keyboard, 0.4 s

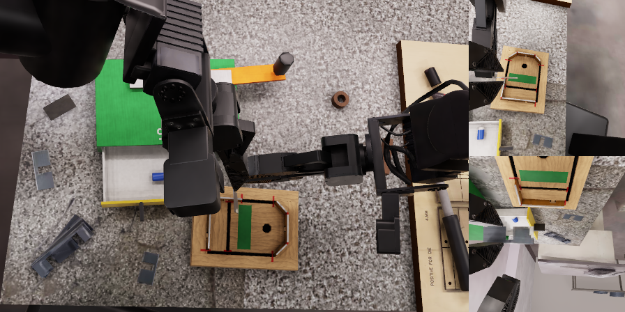R 149 764 167, -92 40 -5, -40 -92 -3, 22. L 116 701 144, 35 90 -27, -94 33 -10, 12. Camera 866, 17 96 24, 98 -18 0

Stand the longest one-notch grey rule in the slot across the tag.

R> a7 r2 w2 k1 e1 j2 x11 L> a3 f12 s2 i2 e2 l1
